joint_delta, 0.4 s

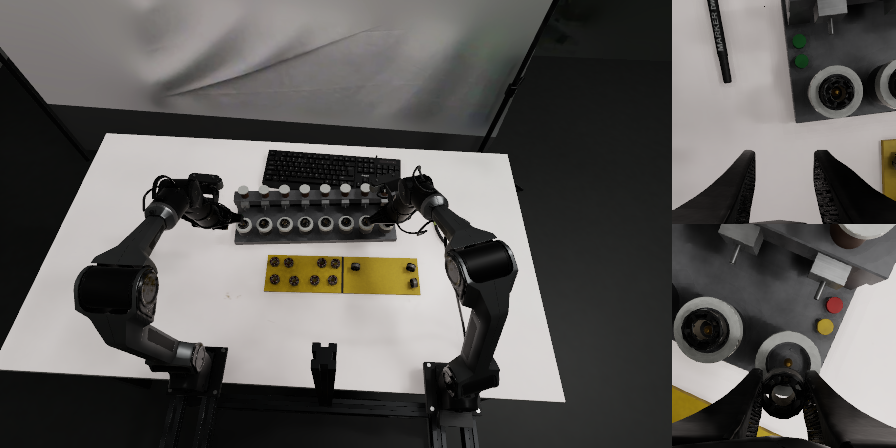R joints 19 113 -80 3 48 -10, 409 -151 101, 23 13 -96, 45 -90 -1, 25. L joints 0 92 -60 -2 50 3, 339 301 139, 25 -1 -97, -4 -100 0, 33. Camera -131 -20 983, 50 1 -86, 6 -100 2

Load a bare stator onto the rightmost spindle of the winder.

R501526468490507517487 L500500500500500500499
